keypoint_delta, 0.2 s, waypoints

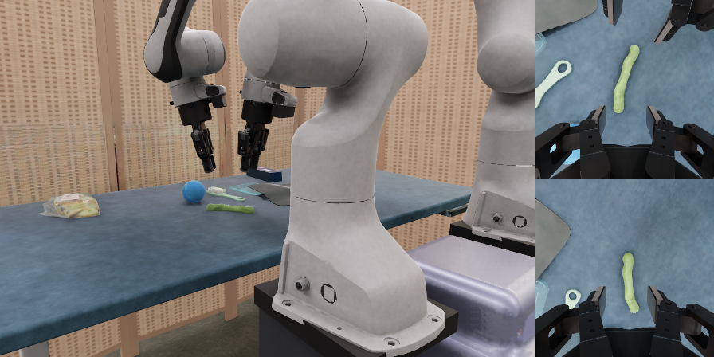R -44 152 961, -16 99 6, -37 0 -93, 43. L -147 156 973, 24 97 -2, 1 -2 -100, 44. Camera 280, 0 19 98, 100 0 0

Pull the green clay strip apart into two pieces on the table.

R491516497502500505495500499 L496513506502501508504499499
